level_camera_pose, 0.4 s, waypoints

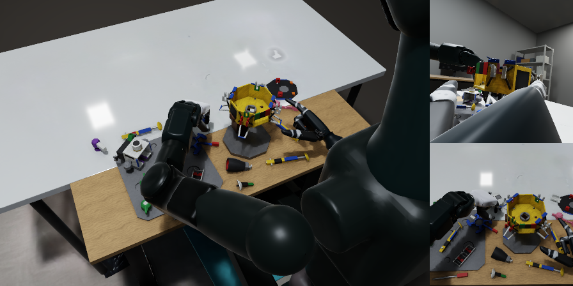R 201 748 712, -92 -35 16, 21 -12 97, 96, tips -20 14 210, -14 127 207, -28 67 143, -46 80 131, -69 89 130. L -20 856 763, 32 92 21, -10 -19 98, 16, tips 9 76 217, 2 113 213, 16 73 153, 34 84 140, 58 94 142. Camera 901, 0 78 63, 100 0 0
R550687428408465516521488597096t500500500i500500500m500500500r500500500l500500500 L495714441532592521490481598016t500500500i500500500m500500500r500500500l500500500

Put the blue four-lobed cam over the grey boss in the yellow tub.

L486709434492599513519489598023t500501500
